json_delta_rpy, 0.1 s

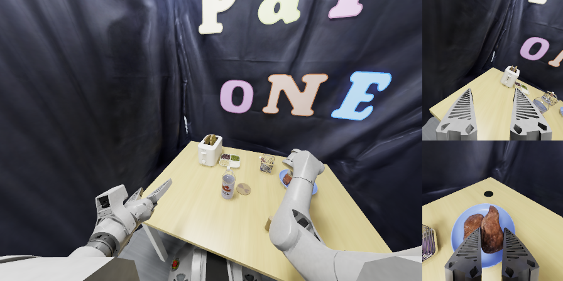R 401 -529 71, 32 -56 -76, -87 -50 1, 63. L 220 251 250, 94 -3 -34, 9 -94 32, 119. Base. Camera -119 25 660, 87 0 -50, 0 -100 0

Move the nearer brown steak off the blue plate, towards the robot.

{"right": {"position": {"x": -2.5, "y": 1.7, "z": 3.0}, "rotation": {"roll": 0.6, "pitch": -0.8, "yaw": 2.1}, "grip": 0.49}, "base": {"forward": 0.2, "left": 0.1, "turn_left": 0.1}}
